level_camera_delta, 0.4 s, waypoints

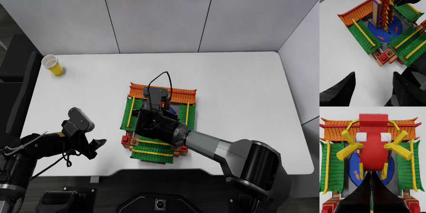R -21 671 290, 7 87 49, 99 0 -14, 0. L -216 638 198, 42 82 40, 70 -1 -72, 59. Camera 852, -2 91 42, 100 2 0

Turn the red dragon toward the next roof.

R503479528505499501500 L500500500500500500501
